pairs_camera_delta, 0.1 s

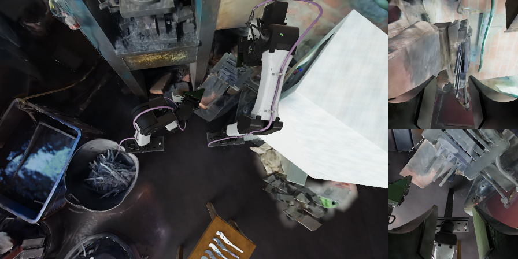R 208 -271 650, -10 -28 96, 99 -8 8, 49. L 38 -202 844, 34 -90 28, 16 -24 -96, 44. Camera 1335, 5 -17 -98

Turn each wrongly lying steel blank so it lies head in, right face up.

R: position x=+0 y=+0 z=+0 rotation rx=+0.0 ry=+0.0 rz=+0.1 grip=+1 | L: position x=+2 y=-3 z=-12 rotation rx=+1.0 ry=+1.4 rz=-0.3 grip=+1
